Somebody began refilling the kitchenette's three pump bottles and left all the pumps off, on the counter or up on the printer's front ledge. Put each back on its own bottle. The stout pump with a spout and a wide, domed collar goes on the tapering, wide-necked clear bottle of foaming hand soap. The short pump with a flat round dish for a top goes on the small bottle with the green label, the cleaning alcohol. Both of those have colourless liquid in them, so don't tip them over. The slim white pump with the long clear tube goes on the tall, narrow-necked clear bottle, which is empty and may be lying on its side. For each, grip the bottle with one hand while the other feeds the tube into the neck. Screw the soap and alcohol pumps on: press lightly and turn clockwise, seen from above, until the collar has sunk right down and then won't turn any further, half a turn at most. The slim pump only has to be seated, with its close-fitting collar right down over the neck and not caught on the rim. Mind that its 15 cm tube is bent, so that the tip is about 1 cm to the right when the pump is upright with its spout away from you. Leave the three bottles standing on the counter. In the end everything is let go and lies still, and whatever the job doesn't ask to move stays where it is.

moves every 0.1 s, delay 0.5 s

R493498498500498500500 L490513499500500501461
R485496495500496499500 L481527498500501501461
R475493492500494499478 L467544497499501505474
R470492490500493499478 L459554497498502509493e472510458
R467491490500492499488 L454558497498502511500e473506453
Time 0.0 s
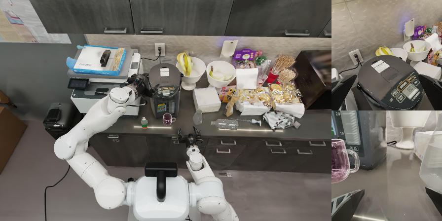C555 R538796420488521597599497513087e577782281 L483685426548536580581518444088e395705343

R467490490500491499500 L450557497498502512500
R467491490500491499500 L450555495497502512500
R468493491500492500500 L450556495495502513500
R467496491500492500500 L449553495494502513500
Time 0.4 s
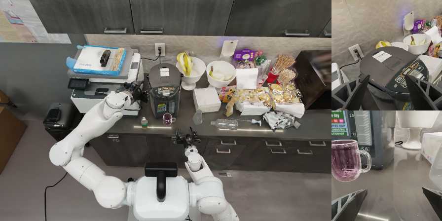C555 R532795418483521596598496519073e577781281 L476697425549538579578522441050e388710335

R466497491500492500500 L447551495493502513500
R466498492500492501500 L445549495492502515500
R466499493501492501500 L445548495492503516500
R466502496500492501500 L446547495490504516500
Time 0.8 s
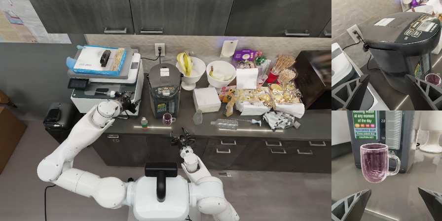C555 R519792414472522593595494530066e577782283 L458719424545548575569534436050e380713319

R465503497500492501500 L445547495489504516500
R466501499500492502500 L446546496488504517500
R466501500500491502500 L446546495487505519500
R467500502500492502500 L449545496486506519500
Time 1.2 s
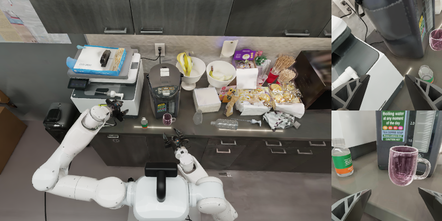C555 R507791411463522590592495539066e576782285 L440737422538562569559541430050e377715311

R467500503500492502500 L449545497485506519500
R466500505501492502500 L450546498484507520500
R467500508501492502500 L452547498484508520500
R476501509500494502500 L468538500487506515500
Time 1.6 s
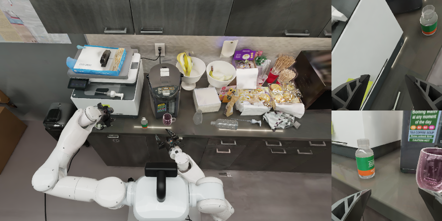C555 R492792410451521585586497550066e573784290 L416758420523581554540543419050e377715310

R484501509500496502500 L480530501490504511500
R493502505 L493516502495503506500
R497501501 L499506501
hold
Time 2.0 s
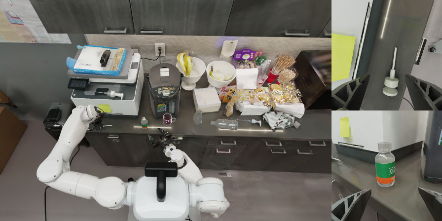C555 R480792411442519580581499559066e569786296 L396774419504593537522536409050e379715317

hold
hold
R491503512 L498511503
R482506524 L496522507
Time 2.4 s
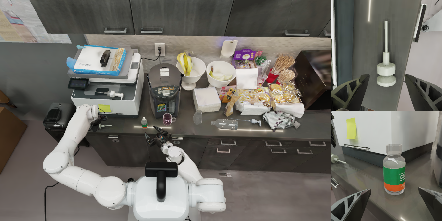C555 R473792414437517576577500564066e566786302 L387786419490596525511526404050e382716325

R482506525 L497524505
R482505524 L498521504
R479503526 L499520505
R480500523 L499517503
R485500518 L500513502
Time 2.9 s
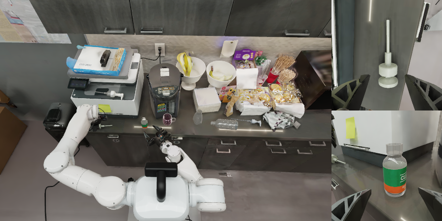C555 R472792416437517576577501564066e564786303 L386787420490596525510526404050e382716325

R487501516 L500511502
R492501510500500499460 L500507501500500499472
R498501503500500499460 L501503500500500499472
R500501500500500500467 L500500500500500500483
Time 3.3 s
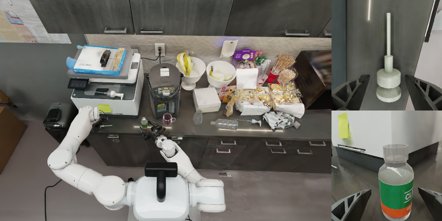C555 R463794427437517576577501564066e555785314 L385796423490596525510526404050e384719329

R500501500500500500486 L500500500500500500487
R500501500500500500486 L500500500500500500487
R500501500500500500486 L500500500500500500487
R500497500 L501492499
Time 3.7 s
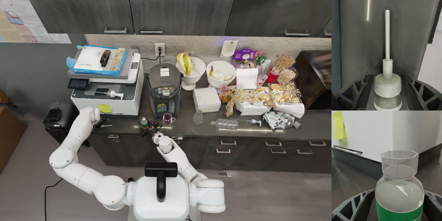C555 R459794432437517576577500564053e550784319 L385799423490596525510525404038e384720330

R500493500 L501483498
R500493500 L500485499
R501491501 L499486500
R501491502 L500487498
R502490502 L500486500
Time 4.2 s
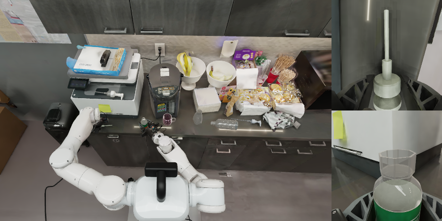C555 R459794432437517576577500564035e550784319 L385799423490596525510526404035e384720330

R502491502 L500488500
R502492502 L500490500
R502493502 L500490500
R502493502 L500490500
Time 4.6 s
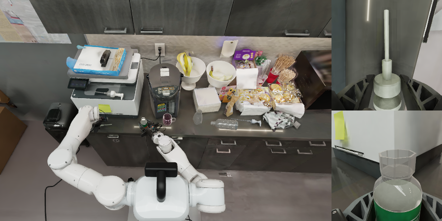C555 R458792432437518575577500564035e550784319 L385794422490597524510525404035e384718329

R502493502 L500490500
R502494502 L500493500
R502495502 L499496500
R502497502 L499498500
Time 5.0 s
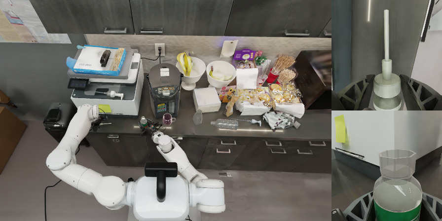C555 R458791432437518575577500564035e551784319 L385791422490597524510525404035e383717328

R502497502
R501498501
R500498501
hold
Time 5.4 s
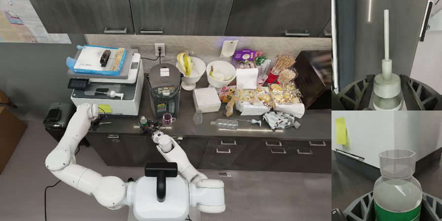C555 R458789432437518575577500564035e551784320 L385788422490597524510525404035e383716327

hold
hold
hold
R500497499 L504491500504505503490
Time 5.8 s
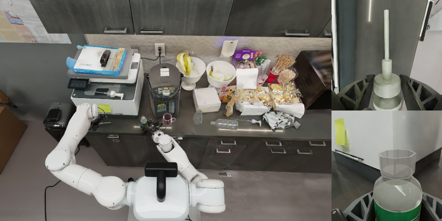C555 R459789432437518576577500564035e551784320 L385787422490596524510525404035e383716327

R500495499 L508483500508509506490
R499491497500498500490 L517477498513514509490
R498491496 L524474497515517511490
R498489494501498500490 L530476494515518512490
R497490492 L531478494515518512490
R497493490500498500490 L533480494515518511490
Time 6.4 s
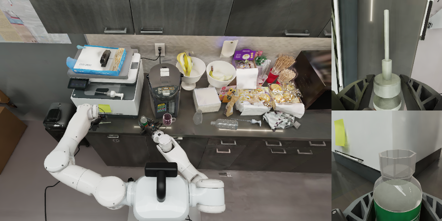C555 R459788432437517576577500564035e551784320 L386785422488595529505529405035e382716325

R496495489 L533480495515518511490
R496496489500497499490 L533481494515518512490
R496495489 L533482494515518512490
R497495489500498500490 L533482494514518512490
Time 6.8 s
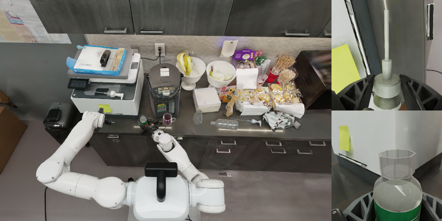C555 R458784431436517575576500565035e551784320 L394775422483586549480546413035e378716315

R496494488500498500490 L533481495514518512490
R497495489 L533481496514518512490
R497494489500498500490 L532481496514518512490
R498494489500497500490 L532480496514518512490
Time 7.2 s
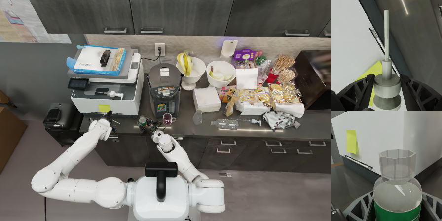C555 R457781427434517573574500567035e552784319 L409764421487566574447559439035e376717305

R499494489 L532480495514517512490
R499493490500498500490 L532480494514517512490
R499493490499498500490 L533480493514518512490
R498494490499498500490 L531480491514518512490
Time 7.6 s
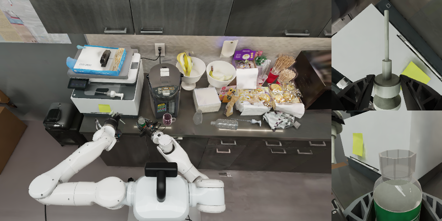C555 R456778424432517572573499569035e553784318 L423754420498545589424558470035e376717299

R498492490500498500490 L531480490514517512490
R498494490500498500490 L530479489514517513490
R497493490500497500490 L531478489514517513490
R497494490 L530478489515517512490
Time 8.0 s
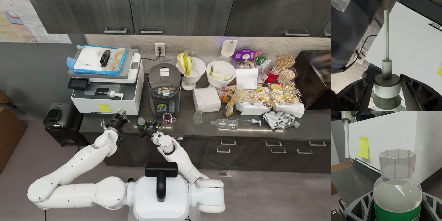C555 R456775420431517570571499571035e555785317 L437744418517525595411546503035e376717295

R497493490500498499490 L531479489515518512490
R497494492 L524488492511513510490
R498496494 L517495495507509507490
R499499497 L509499497503505503490
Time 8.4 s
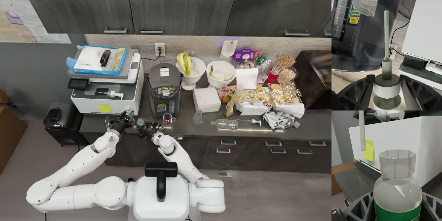C555 R456772417429517568569500572035e555785317 L450734414538509592410525535035e376717293

R498501497 L502501500
R498502498
R499502498
R499501499
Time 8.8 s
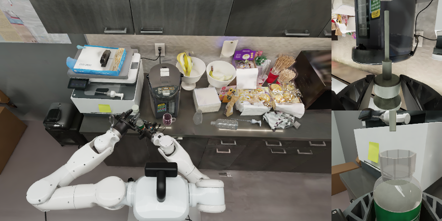C555 R455769414428517567568499574035e556785317 L461727409555500583417504555035e376717294

R499501499
R499501499
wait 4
L498505500
L496510499500500501490
L497518500
L498523500
L499528500
L500528500
